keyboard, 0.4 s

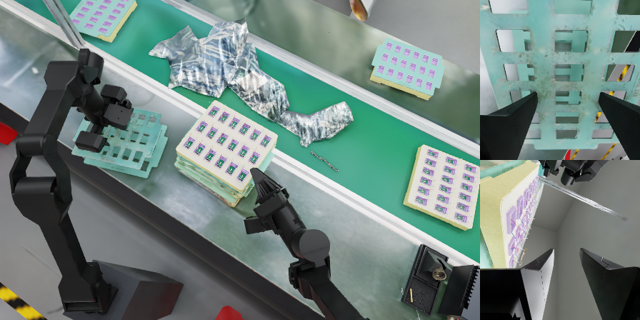R 47 629 233, -53 -19 83, -22 -91 -34, 33. L -343 766 407, 1 100 0, -23 0 -97, 72. Camera 855, 2 92 39, 100 -2 0

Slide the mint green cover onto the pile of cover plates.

R> d7 f6 w7 k14 e2 j6 x10 L> d2 f15 s1 x11
